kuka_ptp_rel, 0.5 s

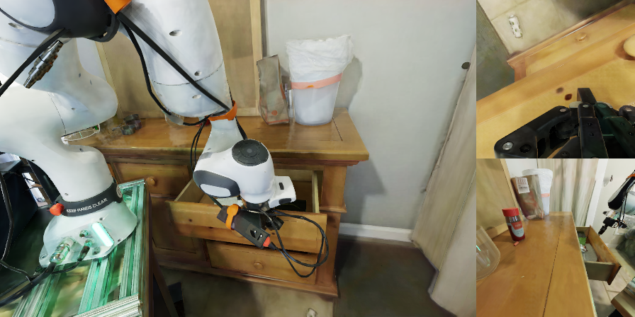R joints -60 41 34 -148 3 184 -65, 419 -78 -149, 19 33 -92, -51 84 19, 0. Camera 215 -570 368, 25 85 -46, 94 -33 -10

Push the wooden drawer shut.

PTP_REL {A1 0.49, A2 7.93, A3 4.16, A4 3.58, A5 0.04, A6 2.87, A7 0.42}
GRIP(0.1)
